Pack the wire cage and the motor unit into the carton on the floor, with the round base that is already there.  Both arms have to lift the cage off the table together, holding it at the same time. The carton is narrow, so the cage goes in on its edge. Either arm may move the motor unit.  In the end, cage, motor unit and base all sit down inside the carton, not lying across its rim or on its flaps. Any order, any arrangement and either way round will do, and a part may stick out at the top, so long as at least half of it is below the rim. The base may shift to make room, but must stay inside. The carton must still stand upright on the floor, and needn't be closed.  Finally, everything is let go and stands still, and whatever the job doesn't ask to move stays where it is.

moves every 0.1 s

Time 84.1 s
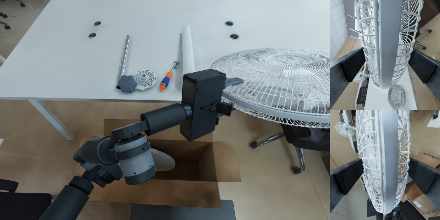C560 R608575295478563575513578439073e612551176 L548589314585526546499588453072e440622281

R492495489499502501490 L495497492499502500490
R492494489498502501490 L495497492499502500490
R492494489498502500490 L495497491499502500490
R492494489 L495497491499502500490
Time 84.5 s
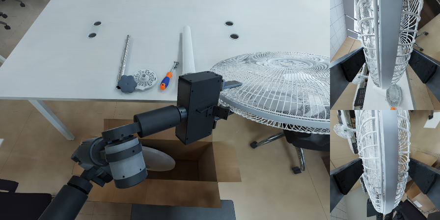C560 R606573291480565573512576436073e608552174 L546588311586527543498587451072e439621282

R492494489499502501490 L495497492499502500490
R493495490499502500490 L496497493
R492496491498502500490 L495498493499502499490
R492495490 L494498492
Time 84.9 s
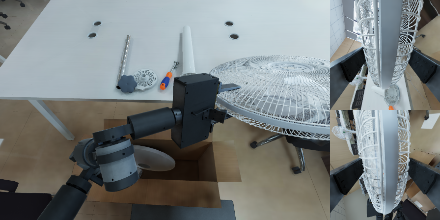C560 R603572286482567572511574434073e604553172 L543587307587527541497586449072e437621282

R491495489499502501490 L494498492499502500490
R491496489498502501490 L494498492499503500490
R491496489498502501490 L494498492
R491495489499502501490 L494498492499502500490
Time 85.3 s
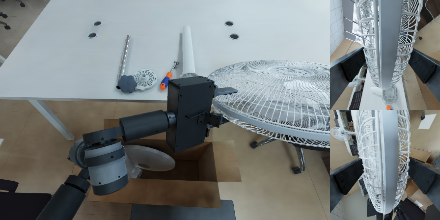C560 R599570282484569571509573432073e601554171 L541586304589527537496585447072e436621282

R490495489499502501490 L494498491
R491496491499502501490 L494498493499502500490
R491497491498502501490 L494499494
R490497490498502501490 L493499492499502500490
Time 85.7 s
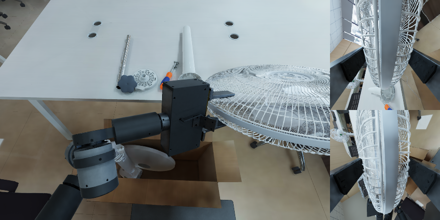C560 R596569277486570570508571430073e599555170 L538586301589528535495583445072e434621282

R490497490498503501490 L493499492499502500490
R489497490498502501490 L493500492499502500490
R489498490498502501490e500501497 L492500492499502500490
R490498490498503501490e501501497 L492500492499502500490
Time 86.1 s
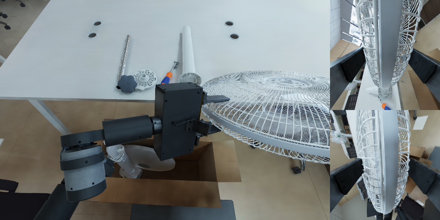C560 R592568273488573568506569428073e597556169 L534586297590529531494581442072e432622282

R489497490498502501490 L493499492499503500490
R491497492 L494499494499502501490
R490499493499502502490 L492501494499502501490
R488500492498502502490 L491502493498502501490
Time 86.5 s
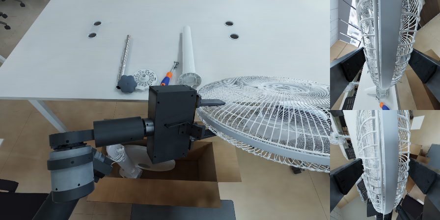C560 R588568269489574566503567425073e595556168 L531586294591531528492580440072e430622283

R487500492497502501490 L490502494498502501490
R487500492497502501490 L490502493498502500490
R487500492498502501490e503499499 L490503493498502500490e499505500
R487500492498502502490e504499499 L490503494498502501490
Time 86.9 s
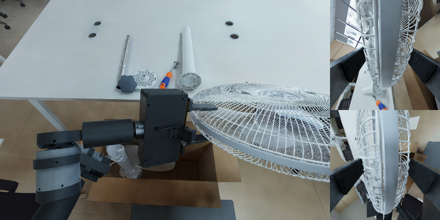C560 R583569265491577563501564423073e594556169 L527587291591532524489577437072e428623283

R488500492498502502490 L491502494498502501490
R489500493498502501490 L492502494
R488502496497502502490 L490504496498502501490
R487505498496502503490e503497504 L489506498497502501490
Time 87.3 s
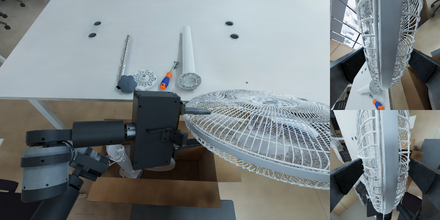C560 R579570263491579560498560420073e593556170 L523588289592534521487574434072e426623283

R486506498496502503490e504496504 L489507498497502502490
R487506498497502503490 L489507497497501502490
R486506498497501502490 L488507497497501501490
R486505498496502503490 L488507498497502501490
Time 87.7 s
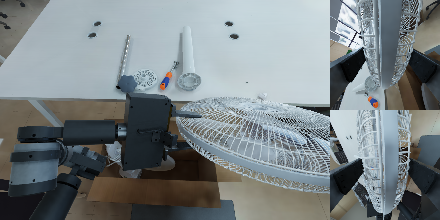C560 R574572262490582556496556417073e593555172 L518592288591537517484570430072e424625283

R486506498496502503490 L488507498496502502490e499505499
R489505499497501502490 L491506498498501502490e502504500
R490505501497501502490e506495505 L492507499498501501490
R489507503497501502490e507494506 L491509501497501501490
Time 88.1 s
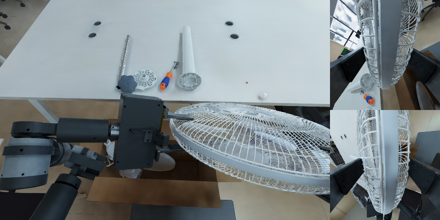C560 R569575262490585552493551414073e592554174 L513595288590540514482566427072e423627282

R488508504496501503490 L490510502497500501490
R489509504496501503490 L490509501497500501490
R489509503496501503490 L490509501497501502490
R489508503497501503490 L490510501497501502490
